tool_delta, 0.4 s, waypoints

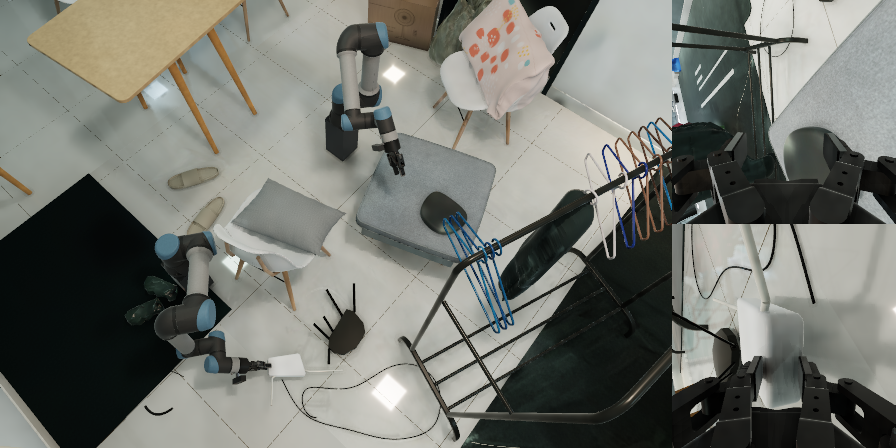R -341 2426 434, 80 59 8, -59 80 -6, 30. L 290 1888 1201, 31 64 -70, -26 77 59, 65. Camera 2529, 0 90 45, 100 0 0

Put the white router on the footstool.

R502490468509518513470 L500500500500500500501
